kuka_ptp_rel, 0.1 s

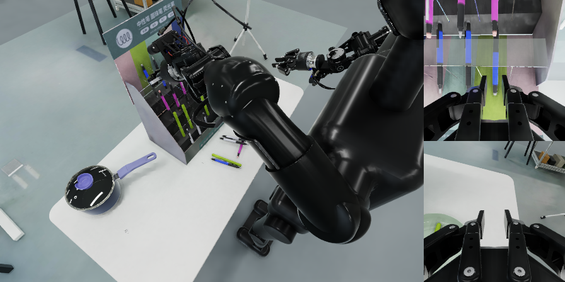R joints -19 -80 60 118 69 10 33, 358 -426 207, 87 -9 -49, 5 -96 27, 30. L joints -122 4 46 -63 7 -7 26, 600 73 360, 80 -9 -60, 8 100 -3, 23. Camera 103 451 860, 32 -45 -84, -82 -58 0

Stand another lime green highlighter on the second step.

L: PTP_REL {A1 0.73, A2 -0.20, A3 -0.88, A4 -0.90, A5 -2.56, A6 -1.30, A7 1.28}
L: GRIP(22.9)
